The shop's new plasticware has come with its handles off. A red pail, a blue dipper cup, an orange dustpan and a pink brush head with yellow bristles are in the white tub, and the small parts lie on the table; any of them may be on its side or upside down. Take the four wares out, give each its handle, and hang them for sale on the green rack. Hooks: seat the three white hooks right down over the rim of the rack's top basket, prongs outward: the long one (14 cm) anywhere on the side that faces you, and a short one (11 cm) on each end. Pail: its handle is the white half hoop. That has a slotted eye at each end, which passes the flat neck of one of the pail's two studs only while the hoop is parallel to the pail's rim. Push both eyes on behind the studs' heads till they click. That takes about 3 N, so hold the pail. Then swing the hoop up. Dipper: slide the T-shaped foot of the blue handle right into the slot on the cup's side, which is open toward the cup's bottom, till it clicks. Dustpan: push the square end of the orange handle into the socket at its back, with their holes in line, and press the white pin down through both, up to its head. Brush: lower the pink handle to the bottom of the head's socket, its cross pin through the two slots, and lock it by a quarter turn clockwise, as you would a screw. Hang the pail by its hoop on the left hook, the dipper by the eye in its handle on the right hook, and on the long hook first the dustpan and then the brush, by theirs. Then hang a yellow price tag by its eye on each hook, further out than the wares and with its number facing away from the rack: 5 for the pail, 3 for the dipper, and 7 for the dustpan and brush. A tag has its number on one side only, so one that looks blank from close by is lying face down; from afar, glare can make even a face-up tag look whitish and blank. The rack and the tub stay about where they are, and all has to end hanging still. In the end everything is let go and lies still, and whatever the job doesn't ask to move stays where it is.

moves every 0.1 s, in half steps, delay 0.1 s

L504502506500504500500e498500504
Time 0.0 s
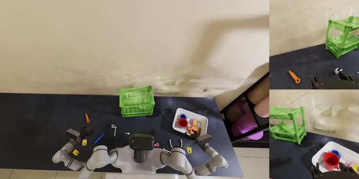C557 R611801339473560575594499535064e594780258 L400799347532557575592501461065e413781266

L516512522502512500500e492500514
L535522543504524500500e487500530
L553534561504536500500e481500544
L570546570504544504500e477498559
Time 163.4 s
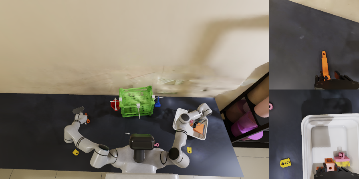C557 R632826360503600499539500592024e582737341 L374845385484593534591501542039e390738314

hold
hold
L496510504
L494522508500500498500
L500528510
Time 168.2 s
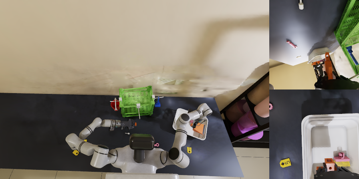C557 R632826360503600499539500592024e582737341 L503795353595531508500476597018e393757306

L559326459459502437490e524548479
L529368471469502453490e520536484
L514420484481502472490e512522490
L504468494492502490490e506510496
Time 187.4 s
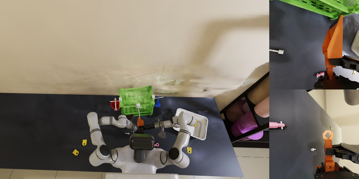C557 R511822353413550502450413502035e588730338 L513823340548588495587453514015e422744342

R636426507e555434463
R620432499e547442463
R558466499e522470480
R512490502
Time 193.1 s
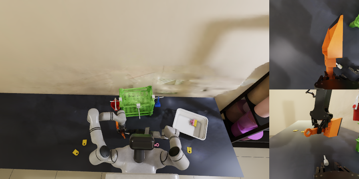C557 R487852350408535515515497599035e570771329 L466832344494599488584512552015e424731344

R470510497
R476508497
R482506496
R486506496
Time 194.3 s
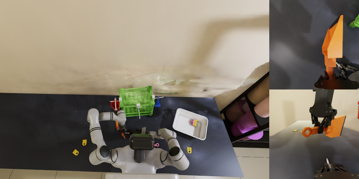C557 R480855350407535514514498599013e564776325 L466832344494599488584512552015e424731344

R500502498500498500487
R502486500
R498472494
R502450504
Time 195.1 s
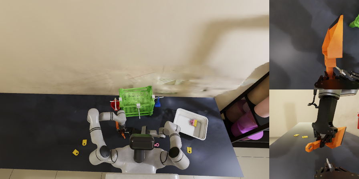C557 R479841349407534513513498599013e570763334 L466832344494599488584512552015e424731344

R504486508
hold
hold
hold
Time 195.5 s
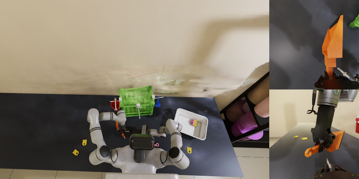C557 R480838350407535513513497599013e572758337 L466832344494599488584512552015e424731344

hold
R502500498504496496490e498490506
R512502488516482488490e494470516
R527506475529462475490e489442526
R547506473543446465490e483414532
R570502482555436459490e475390533
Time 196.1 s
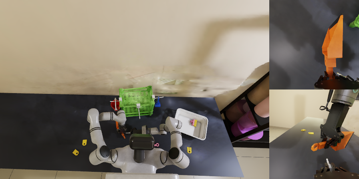C557 R482839346409542505499486599013e571753339 L466832344494599488584512552015e424731344

R590494500563430455490e469374525
R605482522567428452490e464364513
R611468541567428454490e462362497
R609454554563432459490e464370481
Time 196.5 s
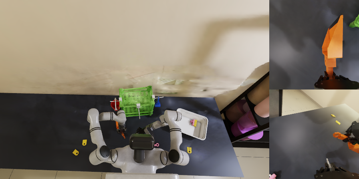C557 R503838345434574488439455565013e564726344 L466832344494599488584512552015e424731344

R595442560557440463490e469382471
R575440556547450469490e477402467
R555448545535462477490e483428468
R533468527522478486490e490458478
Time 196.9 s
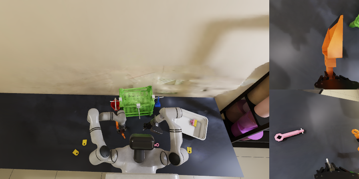C557 R521827356458591497411459517013e558704339 L466832344494599488584512552015e424731344

R512486512508492494490e496484492
R504496502
hold
hold
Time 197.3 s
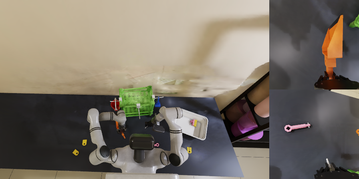C557 R524824358462592500408462508013e557700337 L466832344494599488584512552015e424731344

hold
L492502498496488500490e494502498
L476502495490458502490e480506492
L458504489480418506490e462510483
L450500485472390511490e451512477
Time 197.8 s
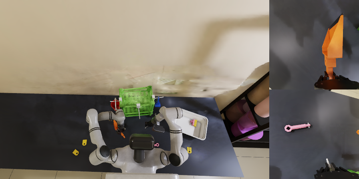C557 R524824358462592500408462508013e557700337 L463832344495598482571516569015e421732343

L450496485468376511490e445512471
L458492489468374509490e443510465
L464490497468384509490e447508465
L472488503474408505490e459506471
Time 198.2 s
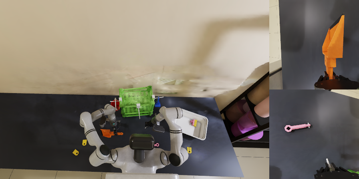C557 R524824358462592500408462508013e557700337 L455831342510593465502535594015e412734338

L484490504484444502490e474502481
L494496502494478500490e488502490
hold
hold
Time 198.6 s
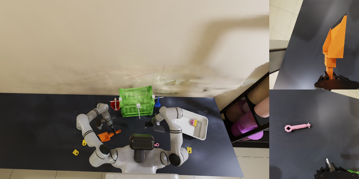C557 R524824358462592500408462508013e557700337 L451830342524589461462545581015e406735334

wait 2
L522504501498490496490e502508500
L578514506492470484490e510532504
L648526513481444470490e524562507
L701526523467422463490e538588505
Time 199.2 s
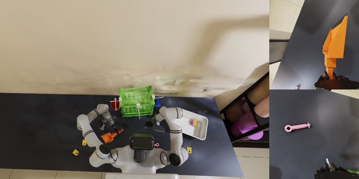C557 R524824358462592500408462508013e557700337 L462832344536585463453551572015e408739334

L719520539455408461490e550602501
L713514557445400461490e556606491
L684516568439400463490e558600481
L642520567441412469490e555586475
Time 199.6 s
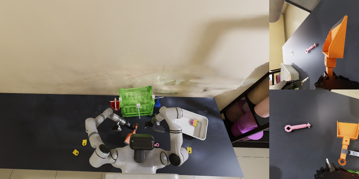C557 R524824358462592500408462508013e557700337 L503835355577560479440580510014e417757333

L597522552450432479490e547564477
L557514531468458487490e530538483
L524506509488484494490e514516492
L506504500
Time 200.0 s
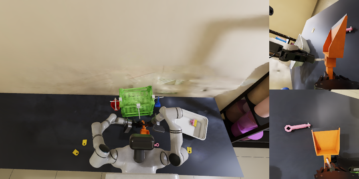C557 R524824358462592500408462508013e557700337 L520838365589546499457583464015e424769330

L502502498
L502500500
hold
R502500502502502508490
R504500502506504514490
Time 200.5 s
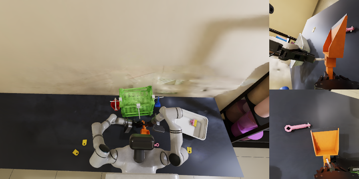C557 R524824358462592500408462508013e557700337 L520839365589546500457582463015e425769330

R508502502504508508490
R506500502500506502490
hold
hold
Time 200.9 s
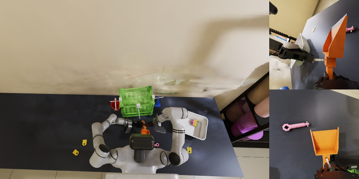C557 R524824358457590504410457509013e565700337 L520839365589546500457582462015e425769330

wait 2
R500502498
R500504498
R500504498
R498504498
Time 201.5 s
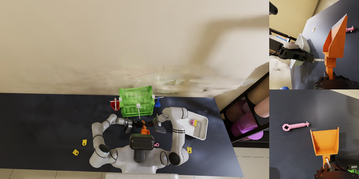C557 R525824358457590503410456509013e565701337 L520839365589546499457582462015e425769330

R496506498
R496508496
R496510494
R496510494
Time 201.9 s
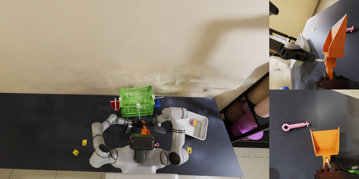C557 R524825358457590504410456509013e565701338 L520839365589546499457582462015e425769330

R496510492
R496510494
R496510494
R496510494
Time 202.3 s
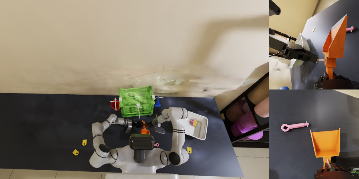C557 R523827358456590504411456509013e566703338 L520839365589546499457582462015e425769330

R496510494
R494510494
R496510494
R496510494
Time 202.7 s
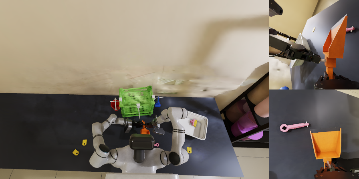C557 R523828357456590504410456509013e566704339 L520839365589546499457582462015e425769330

R496510494
R496508494
R496508494
R496510494
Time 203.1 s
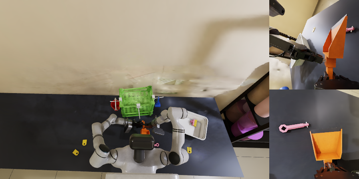C557 R522829357456590504410456509013e566705339 L520839365589546499457582462015e425769330

R496510494
R496510494
R496510494
R496510494
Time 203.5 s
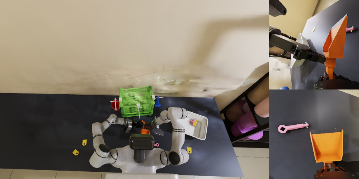C557 R521831356456590504411456509013e566706340 L520839365589546499457582462015e425769330

R496510494
R496510494
R498508494
R500500500 L502494500
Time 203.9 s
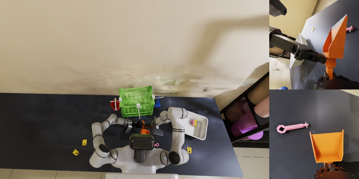C557 R521832356456590504411456509013e567707340 L520840365588547499456582463015e425769330

L502494500
L502496500
hold
hold
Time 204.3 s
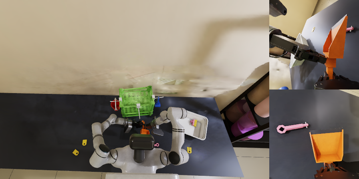C557 R521832356456590504411456509013e566707340 L520839365589546500457582463015e425769330

R498504498502500500514
R498504498502500500511
R500502498498502500508
R498500494
R496502494
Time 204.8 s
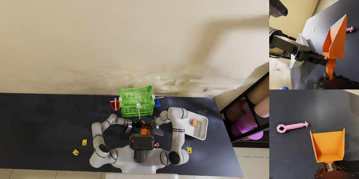C557 R521832356456590505411456510022e567707340 L520839365589546499457582462015e425769330

R498502494
R510476494
R522452492
R520446498 L494506502
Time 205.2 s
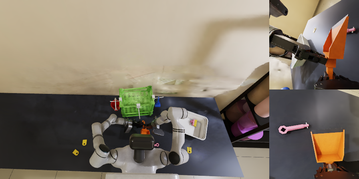C557 R523829355457590503410457510022e567705339 L521838365589545499458583462015e425769330

R516454502 L494508500
R508476500 L494508500
R502492500 L494508500
L494508500
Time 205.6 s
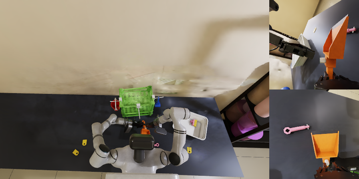C557 R526822355457590504411456510022e567698336 L521838365589545499458583462015e425769330

L494506500
L496506498
L496506498
L494508500
L494508500
L494508500
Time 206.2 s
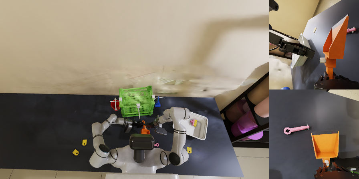C557 R526822355456590504411456510022e567698336 L521838365589545499458583462015e425769330

L496506498
L496506498
L496506500
L494506500
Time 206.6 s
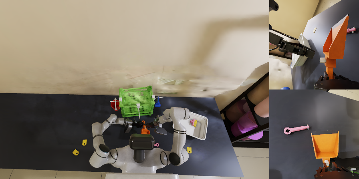C557 R526822355456590504411456510022e567698336 L521838365589545499458583462015e425769330

L494506500
L496506500
L494508500
L494506500
L496506498
L496506498
L496506500
L496506500
L496506500
L496506500
L496506500
L496506500
R506492500500504498500e496490494 L496506500
R520472496498516494500e486462478 L496506500
R536450493498532488500e477436457 L496506500
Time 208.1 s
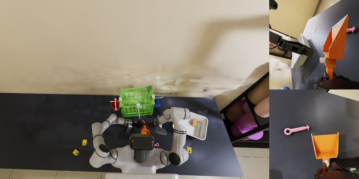C557 R527821354458591504410458512022e567696334 L521838365589545499458583462015e425769330

R540436493500542488500e475426443 L498504500
R534438493502540494500e481434440
R520458498502528498500e489458458
R506482500500512500500e496482482
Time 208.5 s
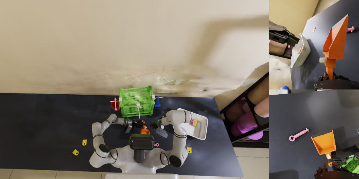C557 R534810352466593513414464536022e562684325 L520839365589546500458582462015e425769330

R502496502
hold
hold
hold
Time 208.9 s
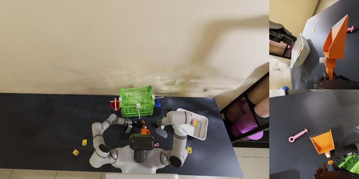C557 R534809352466593514415464539022e562682323 L520839365589546499458582462015e425770329

L498498496502502498490e498502498
L498494490506504496490e494506492
L496486482510506492490e486510484
L491480472518510488490e479514476
L485476470524512485490e473516469
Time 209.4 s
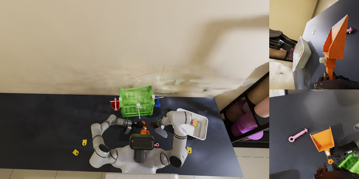C557 R535809352466593514415464539022e562682323 L520837362591542498459587471014e423771327

L481472466530512483490e471518463
L479468466534512481490e469520457
L473466467538510479490e469520453
L471464469540508481490e469518449
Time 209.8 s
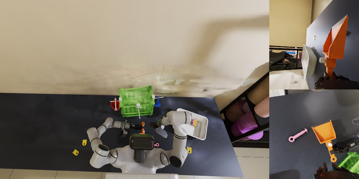C557 R535809352466593514415464539022e562682323 L517831355595531498469595497014e418774320

L469462469540506483490e469516447
L467464473542504483490e473512449
L467470477540502485490e477510451
L472472481534500489490e481508454
